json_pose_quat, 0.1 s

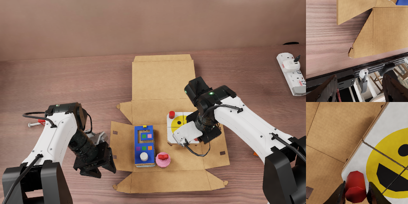R 319 -100 98, 1 6 -100, 88 48 4, 21. L 206 201 117, -39 -40 -83, 16 -92 37, 51. Camera 10 55 898, 49 -1 -87, -4 -100 -1
{"right": {"position": [0.319, -0.100, 0.098], "rotation": [0.008, -0.511, -0.859, -0.028], "gripper": 0.021}, "left": {"position": [0.206, 0.201, 0.117], "rotation": [0.199, 0.956, 0.038, -0.210], "gripper": 0.051}}

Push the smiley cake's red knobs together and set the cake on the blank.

{"right": {"position": [0.299, -0.103, 0.068], "rotation": [0.032, -0.498, -0.867, 0.001], "gripper": 0.000}, "left": {"position": [0.208, 0.212, 0.115], "rotation": [0.190, 0.956, 0.059, -0.215], "gripper": 0.050}}
